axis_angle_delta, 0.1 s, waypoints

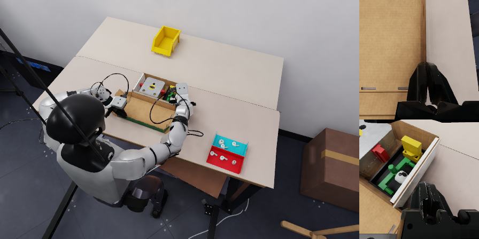R 444 -117 34, 61 40 -69, 53 -85 -2, 0. L 262 85 34, 0 -58 -81, -100 -1 0, 3. Camera -145 -360 937, 46 19 -86, 38 -92 0

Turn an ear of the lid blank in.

right position: 0.0 0.2 -0.2; rotation: -0.82 0.21 0.53 1.1
left position: 0.1 0.2 -0.1; rotation: 0.69 -0.37 0.62 0.5; gripper: 0.0
